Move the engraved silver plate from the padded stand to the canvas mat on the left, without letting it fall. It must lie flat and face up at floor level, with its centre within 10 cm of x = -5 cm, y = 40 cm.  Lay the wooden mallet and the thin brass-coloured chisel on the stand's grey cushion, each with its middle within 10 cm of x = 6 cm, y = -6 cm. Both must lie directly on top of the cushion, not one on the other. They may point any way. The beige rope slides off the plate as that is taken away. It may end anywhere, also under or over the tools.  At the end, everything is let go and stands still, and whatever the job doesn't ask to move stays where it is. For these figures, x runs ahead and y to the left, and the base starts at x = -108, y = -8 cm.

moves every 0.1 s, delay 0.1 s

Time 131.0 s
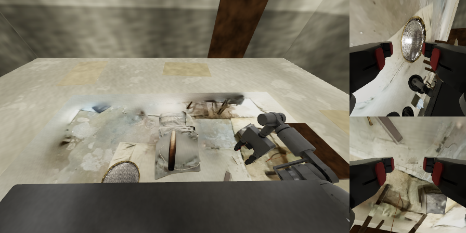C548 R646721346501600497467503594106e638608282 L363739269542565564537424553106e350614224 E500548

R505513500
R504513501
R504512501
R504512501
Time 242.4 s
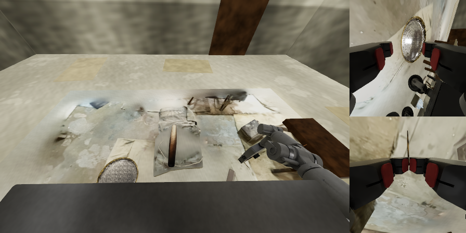C548 R659749346499600500409499458004e630607292 L363723266541565564537424554106e347613242 E500548

hold
hold
hold
hold
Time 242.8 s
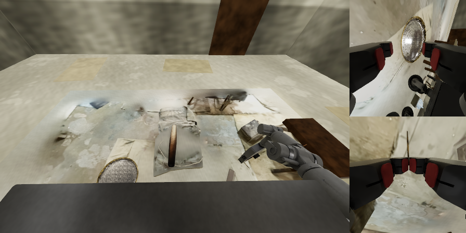C548 R659749346499600500409499458003e630607292 L363723266541565564537424554106e347613242 E500548

hold
hold
hold
hold
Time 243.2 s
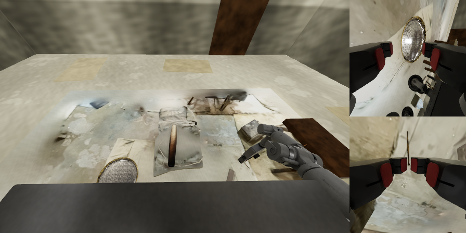C548 R659749346499600500409499458009e630607292 L363723266541565564537424554106e347613242 E500548

hold
hold
hold
hold
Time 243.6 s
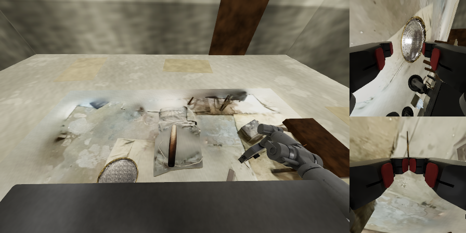C548 R659749346499600500409499458003e630607292 L363723266541565564537424554106e347613242 E500548

hold
hold
hold
hold
